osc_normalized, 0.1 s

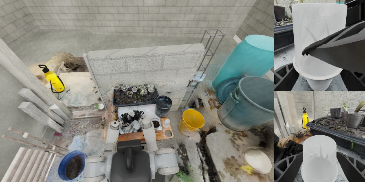R 540 -5 96, 72 61 -34, 64 -77 0, 65. L 543 -7 40, 60 -72 -34, -77 -63 0, 62. Camera -109 -42 1249, 64 -3 -77, -8 -100 -2

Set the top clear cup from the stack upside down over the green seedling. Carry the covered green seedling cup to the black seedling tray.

[0.000, 0.000, 0.000, 0.000, 0.000, 0.000, -0.56, 0.000, 0.000, 0.000, 0.000, 0.000, 0.000, -0.47]
